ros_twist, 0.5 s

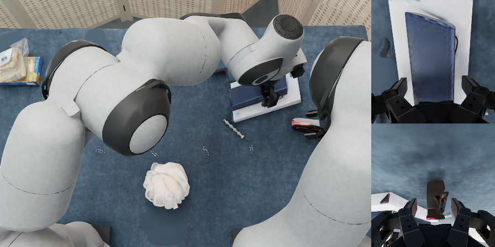R 364 -396 39, 10 70 -71, -99 14 0, 56. L 466 -247 44, 0 0 -100, -93 -36 0, 85. Camera 11 -40 1017, 33 1 -94, 3 -100 0

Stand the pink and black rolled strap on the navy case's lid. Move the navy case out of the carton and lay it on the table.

right_twist: {linear: {x: -0.002, y: -0.001, z: 0.000}, angular: {x: 0.00, y: -0.01, z: 0.00}}
right_gripper: {position: 0.012}
left_twist: {linear: {x: 0.001, y: 0.001, z: 0.000}, angular: {x: 0.00, y: 0.00, z: 0.01}}
left_gripper: {position: 0.041}
